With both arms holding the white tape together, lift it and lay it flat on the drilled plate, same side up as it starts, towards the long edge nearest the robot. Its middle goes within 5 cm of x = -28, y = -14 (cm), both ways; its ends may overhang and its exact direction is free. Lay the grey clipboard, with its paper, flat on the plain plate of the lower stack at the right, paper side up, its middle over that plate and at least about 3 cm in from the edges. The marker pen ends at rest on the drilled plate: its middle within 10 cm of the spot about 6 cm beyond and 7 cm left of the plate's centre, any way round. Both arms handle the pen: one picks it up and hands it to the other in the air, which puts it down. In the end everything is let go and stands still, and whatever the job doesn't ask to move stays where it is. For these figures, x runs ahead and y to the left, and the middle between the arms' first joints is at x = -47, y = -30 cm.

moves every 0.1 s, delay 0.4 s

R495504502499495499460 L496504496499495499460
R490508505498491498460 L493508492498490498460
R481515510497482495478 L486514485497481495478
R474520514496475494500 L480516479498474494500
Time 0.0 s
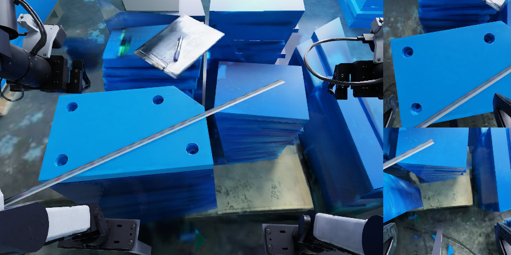C560 R589606332505588548600497496098 L431607337505588547600498493098

R469525517495469492500 L476517474499467493500
R465527518494465491500 L474519472498463493500
R463528518494463490500 L472522472497460492500
R463528518494462490500 L471523472497459492500
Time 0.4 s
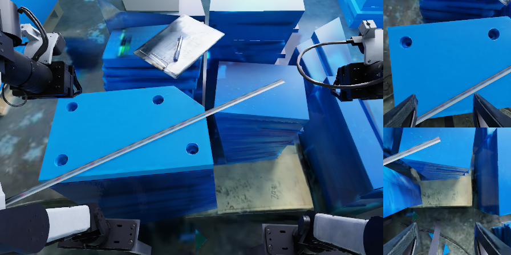C560 R585609333502589546600495507056 L429612334504590542600494503057

R463529518494461490500 L471524472497459492500
R463529519494461490500 L472523472497459492500
R463529519495460490500 L473523472497459493500
R463527519496460490500 L473524472497459493500
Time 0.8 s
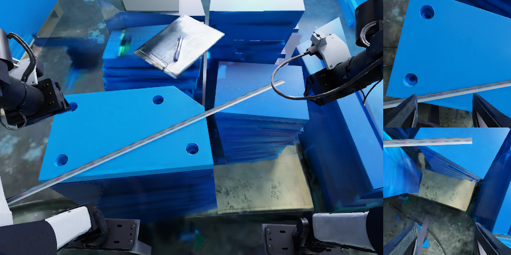C560 R575616338495592540592489537055 L422619325497593537593489534056

R463524520497460490500 L473524472497460493500
R463520523498460491500 L473524472497460494500
R464518525499460491500 L473524472496460494500
R464519524498460491500 L473525472496460493500
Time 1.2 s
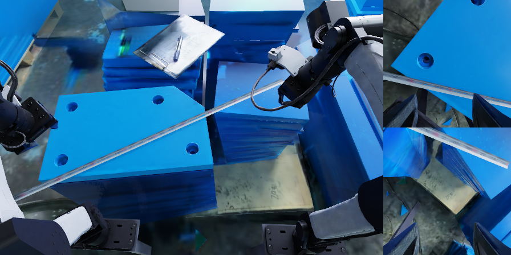C560 R561629344489596526565487575055 L413629315492596526565485575056

R464521521497460491500 L472527472495461493500
R464522521497460491500 L473529472494461492500
R466521521497461491500 L475528472494462493500
R467520521497461492500 L476527473494463493500
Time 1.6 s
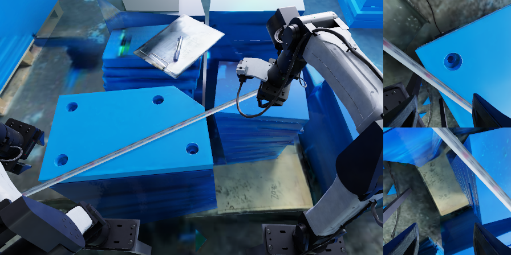C560 R549639350489598514528490595055 L404638305491598516527486595056

R472517519498466493500 L479522476495468494500
R476515516499471494500 L482519480495473495500
R483509512500479496500 L487513486496480497500
R488505510501484497500 L491510489497485499500
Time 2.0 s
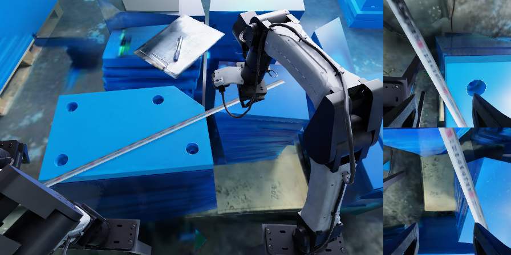C560 R537647356494600503488496599055 L396647297496600507486492599056

R493501507501490499500 L494506493498491500500
R496499505501494499500 L496503495498494501500
R497499503501496499500 L497502497499496501500
R497500503 L497502497499497501500
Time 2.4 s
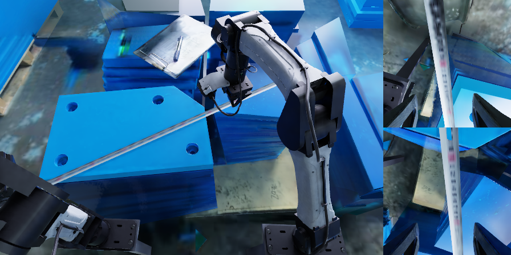C560 R529653360499600499461501592055 L391653291502600502460499592056

R497500503 L497502497
R496500502 L497502498
R496500502 L497502498
R496500502 L497502498
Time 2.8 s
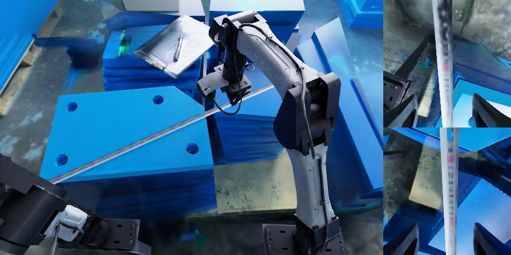C560 R529653361500600499456501590055 L390653290502600502456500590056

R497500502 L498502498
R497500502 L497502498
R497500502 L498502498
R497500502 L498502498
R497500502 L499501498
R497500502 L499501498
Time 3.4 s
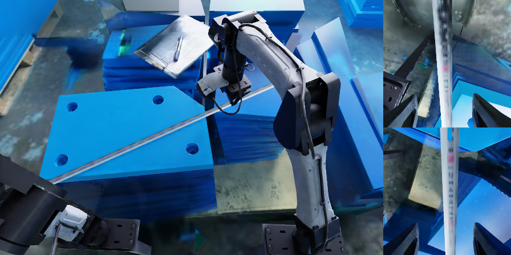C560 R529653361500600499456501590055 L390654290502600502455499589056

R498500502 L499501498
R498500502 L499501498
R498500502 L499501498
R498500502
R498501501
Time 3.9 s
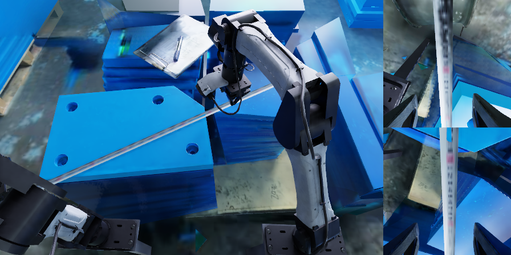C560 R528653361500600499455501589055 L390654290502600501455500589056

R498500501
R498500501
R498500501
R498500501
R498500501
R498501501
R498501501
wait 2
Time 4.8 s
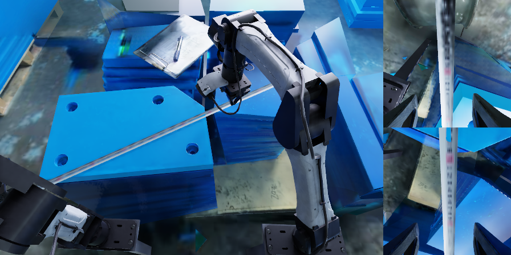C560 R528653361500600500455501589055 L389654290501600501454500589056

hold
hold
hold
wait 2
R500508500 L500508500
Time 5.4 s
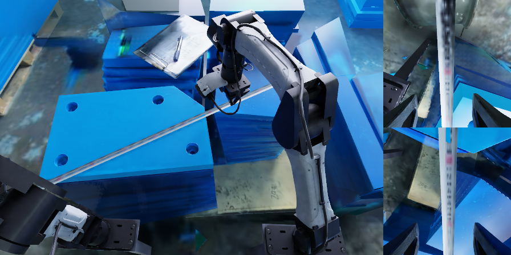C560 R528653361501600500455501589055 L389654290501600501454500589056

R500517501 L500517500
R501529499 L502526500
R502535495 L502531500
R503531494 L503528499
R503525494 L503524499
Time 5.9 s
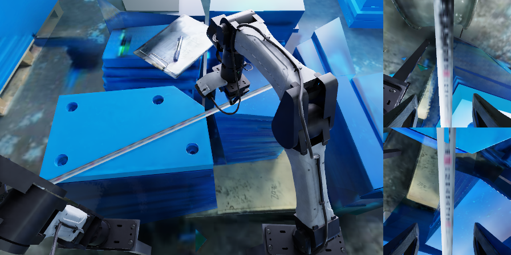C560 R528654362500600501455500589055 L389656290500600501454499589056

R503516495 L502515500
R503511494 L502510500
R503506495 L501504500
R502503495
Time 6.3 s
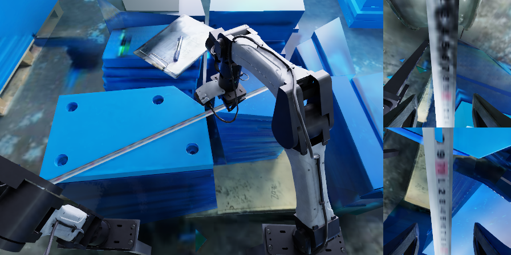C560 R527665363501600500454500589055 L389666290501600501454499589056

R502501496500500500460 L500500500500500500460
R502501496500500500460 L500500500500500500460
R502501496500500500477 L500500501500500500476
R502500496500500500493 L500500501500500500493
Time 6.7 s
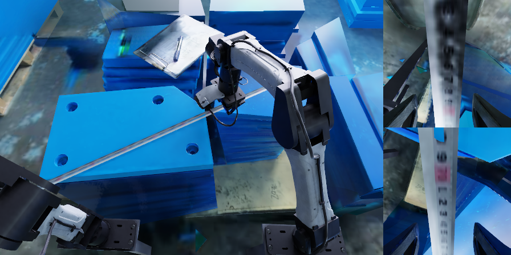C560 R528668362501600499454501589055 L389669290501600501454500589056

R502500496500500500493 L500500500500500500494
R502500496500501500493 L500500500500501500494
R502495496 L500495500500501500504
R502490496 L500490501
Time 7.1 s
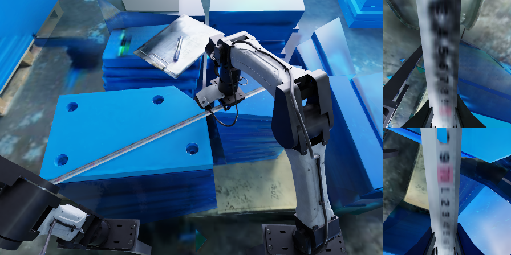C560 R528668362501600500454501589019 L389669290501600501454500589018

R502480496 L500480501
R501470498 L498470501
R498465502503500502490 L496465504
R497465505504500503490 L494464506503500503500
R497472504503500503490 L495469506503500503500
R497478504503500503490 L495474505503500503500
R497488503 L496481504502500503500
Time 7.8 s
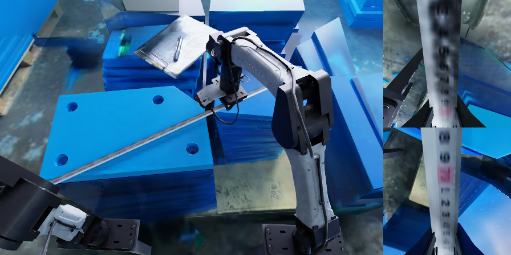C560 R529664361503600497455504589019 L390665289503600498454503589018

R497494502 L496485503502500504500
R498497501 L496488502501500504500
R498497501 L496488502501500503500
R498497500 L496488502501500503500
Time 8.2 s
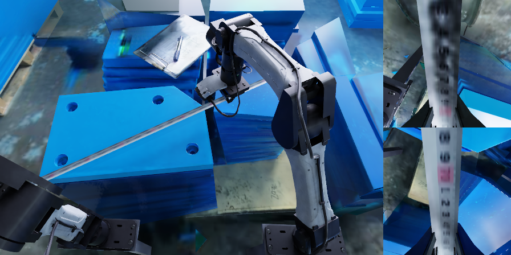C560 R528656361502600499455502589019 L390659290504600499454502589018

R499497500 L496488502501500504500
R499497500 L496488502501500503500
R498497500 L497488502501500503500
R498497500 L496488502501500503500
R499497500 L496489502501500503500
R499497500 L496489502501500504500
R498497500 L497489502501500503500
R499497500 L497489502501500503500
R499497500 L497489502501500503500
R499497500 L496489502501500503500
R499497500 L497489502501500503500
R499497500 L497490502501500503500
R499497500 L497491502502500503500
R499497501 L497491502502500503500
R499497500 L497491502502500503500
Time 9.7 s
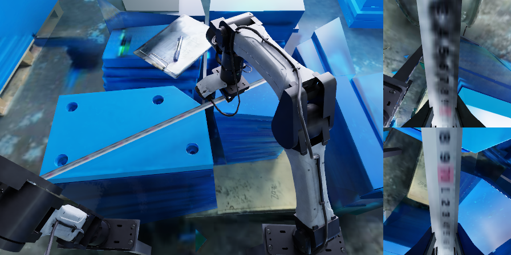C560 R528655361502600500454501589019 L390658290504600499454502589018

R499497501 L497491502501501503500
R499497500 L497491502501500503500
R499498500 L498493502501500503500
L498494502
L498494502
L498494502
L498494502
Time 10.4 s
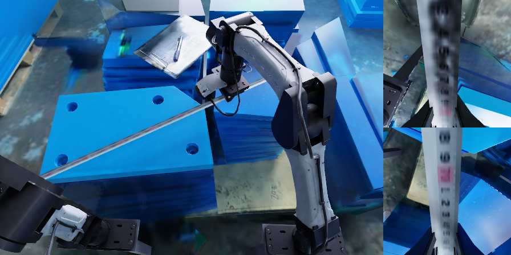C560 R528655362501600500454501589019 L390657290503600500454502589018

L498495502
R501498499 L498496502
R501498500 L498498502
R502499494500502500490 L495499505501502500500
R502499488500504500490 L492499507501504500500
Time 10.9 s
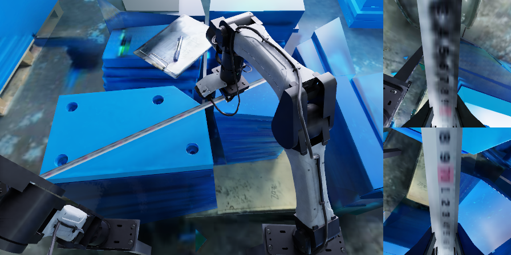C560 R528655362501600500454501589019 L389656289502600499453501589018

R505500475499507500490 L486501512501507500500
R507496466500510499490 L483504517501510499500
R507493458501513499490 L480507522501513498500
R506494454501514498490 L478507525501514498500
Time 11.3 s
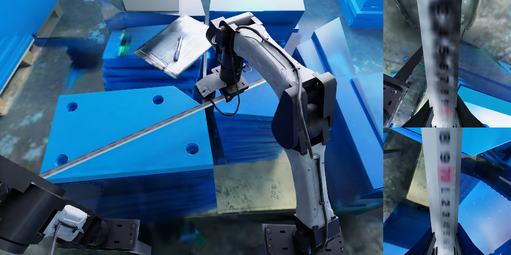C560 R527656361500600500454500589019 L389655289501600500454501589018

R505496451501515498490 L478509526501515498500
R504498451502515498490 L480510527501515498500
R503502451502515498490 L482513528502515499500
R502505450502515498490 L483516528502515499500
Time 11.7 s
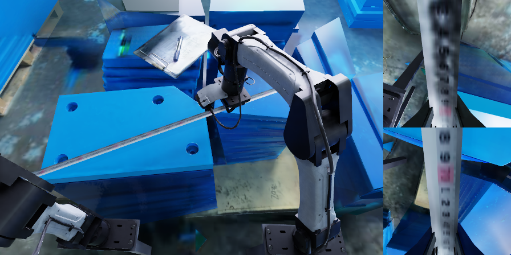C560 R528657351499600498463502593019 L384655293500600498462501593018

R502514453501514498490 L486524527501514498500
R501522455500514498490 L489531526501513497500
R502525468500510498490 L494534519500509497500
R504525479500507498490 L498534512500506497500
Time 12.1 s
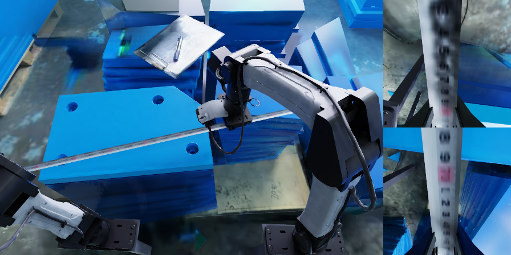C560 R529658336500600499477501597019 L377657300500600499477501597018

R506519488500504498490 L503529506500503497500
R508514491499503497490 L506527503500502496500
R507508493500502498490 L507521502500502496500
R507506493 L506517502500502496500
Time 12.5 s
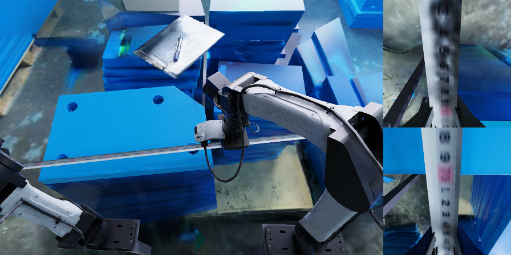C560 R527665325499600500489500599019 L372663306499600500488500599018

R507504494 L505515502500501496500
R507504494499502498490 L506515501500501496500
R507504494499501498490 L506515501500501496500
R507504494 L505515501499501496500
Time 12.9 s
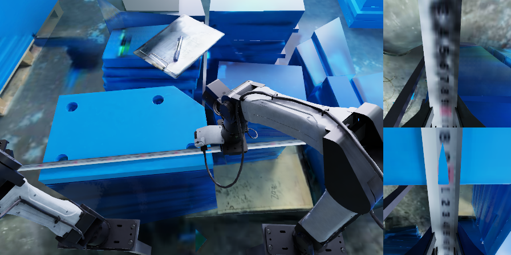C560 R527668324499600500490500600019 L372667307498600500489500599018

R507504494499502498490 L505515501499501496500
R507504494499502498490 L505515501499501496500
R507504494 L506515502500501496500
R507504494 L506515502500501496500
R507504494 L506514501500501496500
R507504494 L506512500499501497500
R506504494 L505512500499501497500
R505504494 L505512499499501497500
R505504495 L505511499499501497500
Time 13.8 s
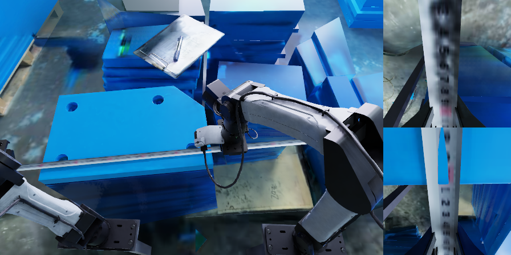C560 R527668324499600501490499600019 L372668308499600501489499599018

R505504495 L505511499499501497500
R505504495 L505511499499501497500
R505504495 L505511499499501497500
R505504495 L505511499499501497500
R505504495 L504510498499501497500
R505504495 L504507498
R505504495 L504507498
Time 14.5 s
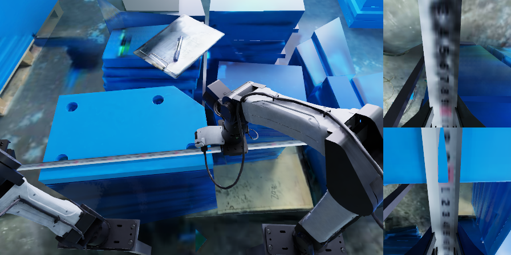C560 R527668323499600501491499600019 L372668308499600501490499599018

R504504496 L504507498
R504504496 L504507498
R504504496499500498537 L504507498499500497538
R504504496499500498537 L504507498499500497538
R502502499500500499522 L504505498499500498521
R500499502 L502501499
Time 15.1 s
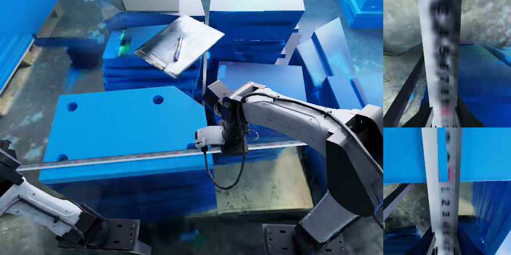C560 R528668323499600501491499600019 L372669308499600501490499600018

R500499502 L502500499
R500499502 L502500499
R500493502 L502489499
R500486502 L502478499
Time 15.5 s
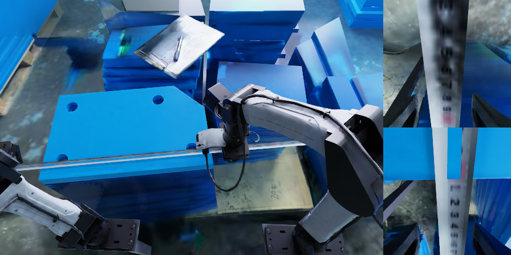C560 R529669322501600500491500600054 L373671308501600500490500600055

R499474503 L502457502
R495461508503500502500 L497438507503502504500
R492450516506501506500 L509433523507508509500
R492444519507501509500 L525435535510515513500
R494448524506502516516 L544452546512521514500
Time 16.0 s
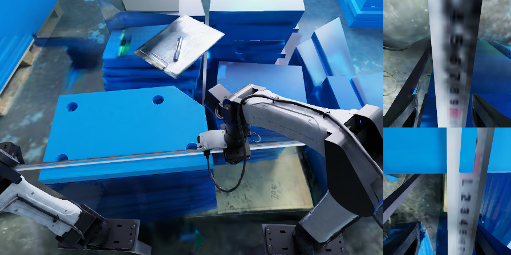C560 R530669320503600496491504600054 L375669307505600498490503599055

R496454529504502523516 L551466549513523514500
R497464530502501527507 L558479548512523513500
R495470527502499528500 L560487545510522512500
R493475526502498529500 L559488543510522512500
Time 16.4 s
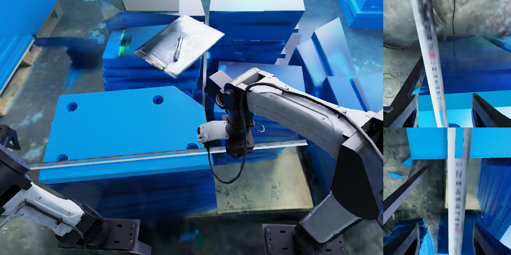C560 R530657321502600497492503600058 L381653314499600502502498600055

R491476528503498531500 L557487542510521513500
R491477530504498531500 L556486541510521514500
R491479529503498531500 L554486541510521514500
R490482530503498531500 L553487541510521515500
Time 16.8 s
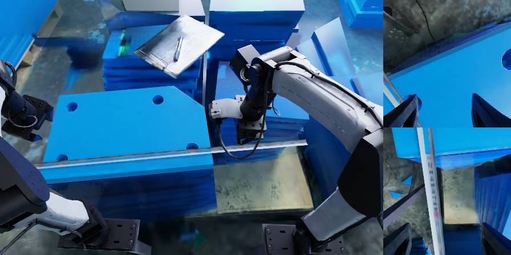C560 R533649330480598496498503600070 L401648333489598518533487593055

R491483531502499531500 L551488543510521515500
R492482530502499530500 L551490546509521515500
R493481530503499530500 L551487549510522515500
R493481527504499527500 L551482552512524516500
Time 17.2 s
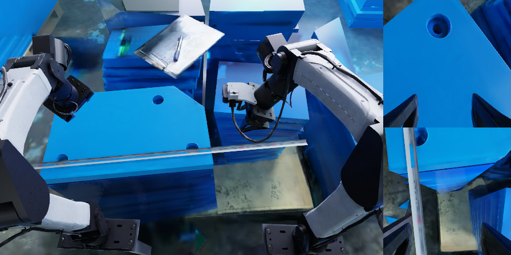C560 R534646338455589499501502600070 L422645349484593534561482577055

R493481525505499524500 L552480552512525516500
R493482520505499519500 L553481552512526517500
R495483517505499515500 L554482553512526517500
R496486514505499510500 L553488554512527516500
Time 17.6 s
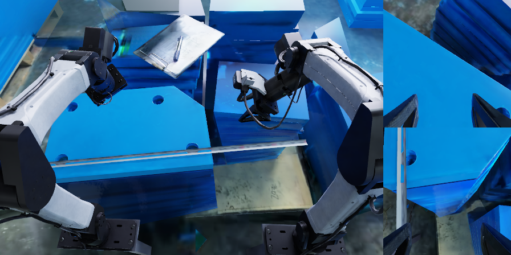C560 R534645345433575498503505600070 L442646365484586548580483557055

R497488512505499507500 L551493556513528515500
R497489511504500505500 L546502555513528513500
R498490511504500505500 L544508553512529511500
R498491511504500504500 L538511544509527508500
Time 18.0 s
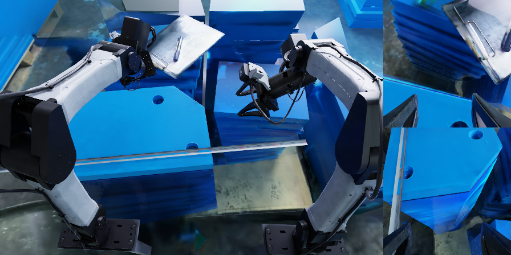C560 R534643348423564499503505600070 L462644383489577563595488530055

R499491511504500504500 L534511537508524506500
R499491511504500504500 L526504527507519503500
R499491511504500504500 L519498520505515502500
R499491511504500504500 L512492513504510501500
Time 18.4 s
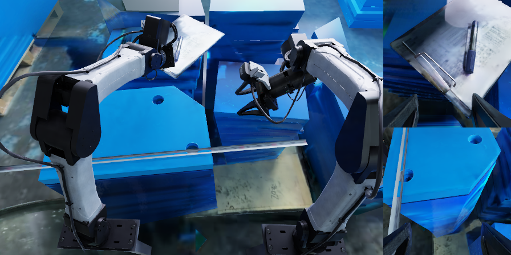C560 R533642349422562499502505600070 L476649402500566575600496504055

R499491511504500504500 L508487510504507501500
R499492511504500504500 L505486507503504500500
R500494508503500503500 L504487507503503500500
R500495507 L503488507503503500500
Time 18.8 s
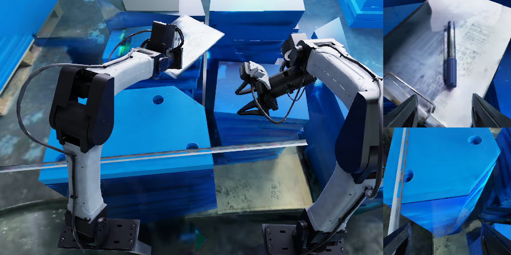C560 R533642349421562499502504600070 L483655409511563577599499487055

R500495506 L503488506503503500500
R500495506 L503489506503502500500
R499495506 L503489506503502500500
R499495506 L502489506502502500500
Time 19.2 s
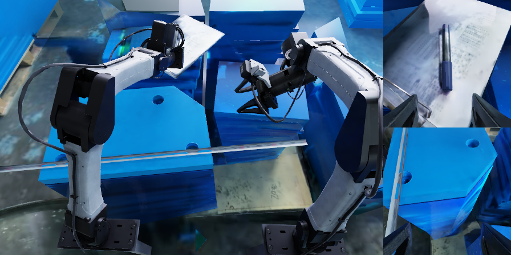C560 R533641350421561500502503600070 L484654409513563577599499484055

R500495506 L501489506502502500500
R500495506 L502489506503502500500
R500495506 L502489506502502500500
R500495506 L502489506502502500500
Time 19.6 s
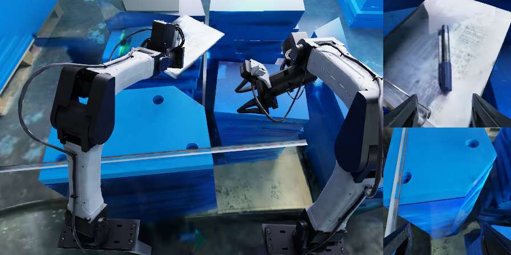C560 R533641350421561500502503600070 L484654410513562577599499484055

R500495506 L502489506502502500500
R499496505 L502490505502502500500
R499498503 L502490505502502500500
R499499502 L502490505502502500500
L502491505
L502490505
L502492504
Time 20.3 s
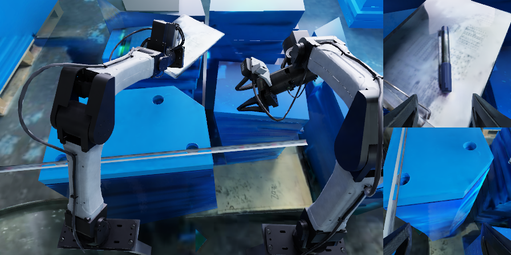C560 R533640351420560501502501600070 L484654410513562577599499484055

L501493504
L501493504
L501493504
L501493504
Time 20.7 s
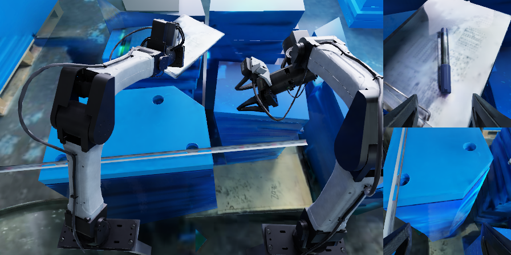C560 R533640351420559501502501600070 L484653410514562578599499483055

L501493504
L500495503
L499498501
hold
L498501500
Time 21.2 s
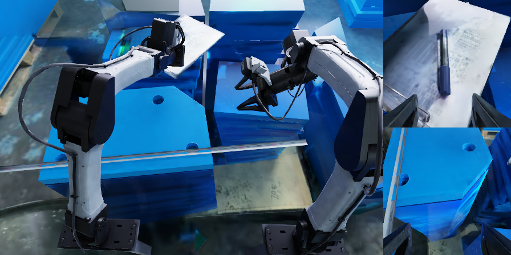C560 R533640351419559501502501600070 L485652411514561578599499483055

L499505508
L500508515
L501513525
L501518530499498501500
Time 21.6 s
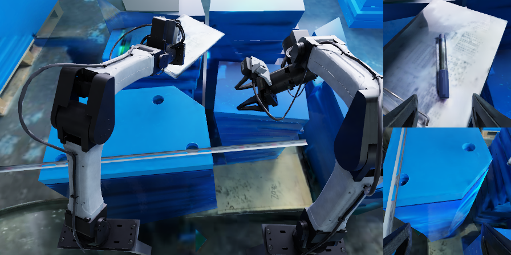C560 R533640352419559501502501600070 L485651411515560578598499482055

L500522529500498500491
L500526524500499500491
L499526515500499500495
L499521511
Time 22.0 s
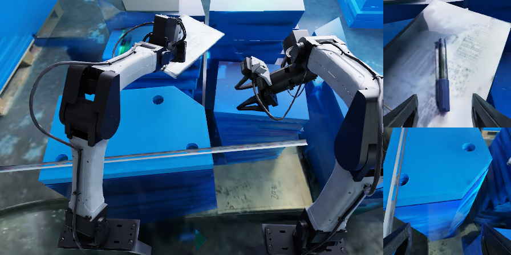C560 R533640352419559501502501600070 L486653416515560578598499482055

L499513506
L499507505
L499505503
L498504502
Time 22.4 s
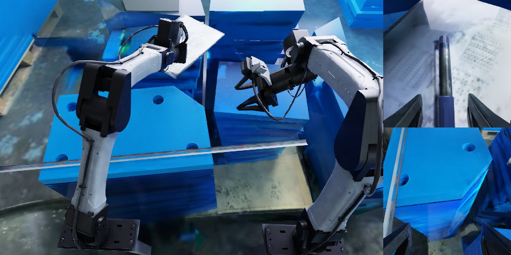C560 R533640352419559501502501600070 L487664424514562577599500483046

L498504501
L498504501
L498504501
L498504501
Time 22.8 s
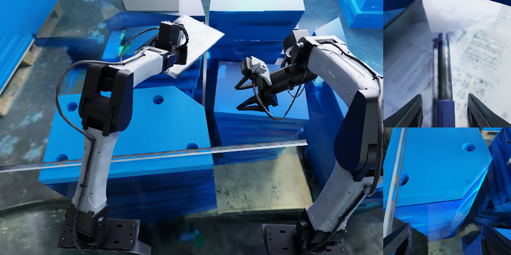C560 R533640352419559501502501600070 L487665425514561578599500483046

L498504501
L498504501
L498504500
L499504500
L499504500
L499504500
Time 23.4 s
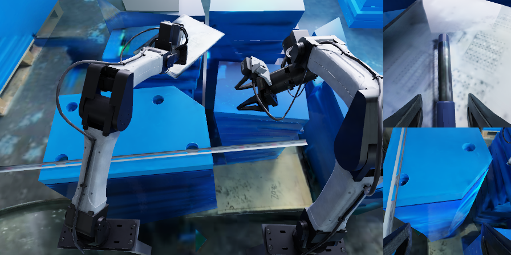C560 R533640352419559501502501600070 L487665425514560579599499483046

L499504500
L499504500
L499504500
L499504500
L499504499
L499504499
L499504499
L499504499
L499504499
L499504499
L499504499
L499504499
L499504499
L499504499
L499504499
L499504499499500501460
L499504499499500501460
L501503498499500500477
L504503497499501500488
L504504497498501500488
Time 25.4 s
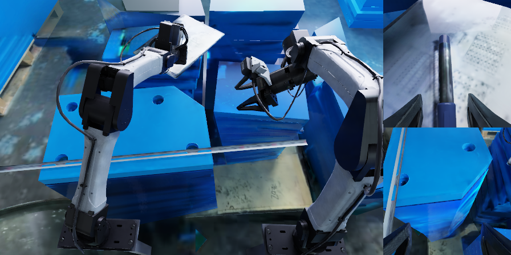C560 R533640352419559501502501600070 L486665426514560579599499483035

L504503497498501500488
L504494493
L503485490
L503469481
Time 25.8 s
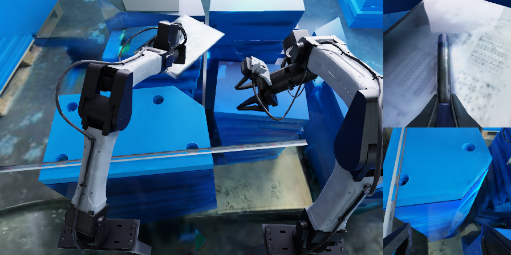C560 R533640352419559501502501600070 L485665426513560579599500484013

L503451474499502500490
L507438459501510500490
L511425451504517498490
L518427445506527497490
L522435442507533496490
L525453440506538497490
L525465439506540497490
